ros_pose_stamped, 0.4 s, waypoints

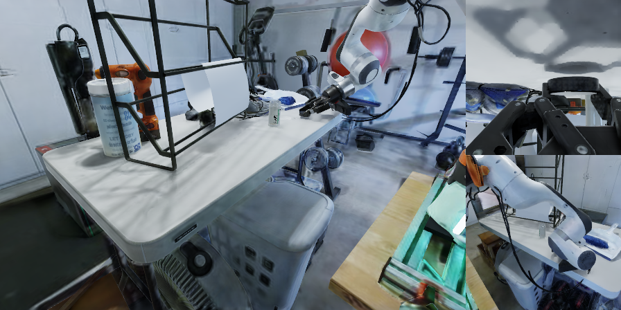R 590 -260 25, 49 71 -51, -83 56 -1, 49. Camera 54 635 296, 68 -59 -43, -66 -75 -2
pose: {position: {x: 0.5897, y: -0.2603, z: 0.0250}, orientation: {x: -0.409, y: 0.765, z: 0.228, w: 0.442}}
gripper: {position: 0.0490}

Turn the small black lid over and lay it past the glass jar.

pose: {position: {x: 0.5855, y: -0.2592, z: 0.0503}, orientation: {x: -0.404, y: 0.777, z: 0.223, w: 0.429}}
gripper: {position: 0.0083}
